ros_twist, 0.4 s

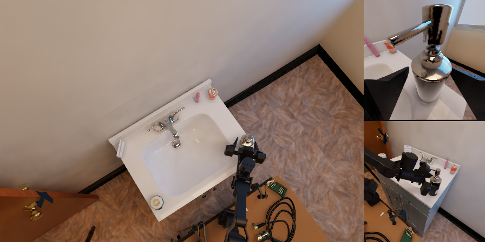R 259 -274 93, 65 -68 -35, -72 -69 -1, 85. Camera 195 135 1475, 22 -14 -96, -54 -84 0

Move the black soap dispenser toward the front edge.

twist: {linear: {x: -0.005, y: 0.005, z: 0.011}, angular: {x: 0.00, y: 0.00, z: 0.00}}
gripper: {position: 0.086}
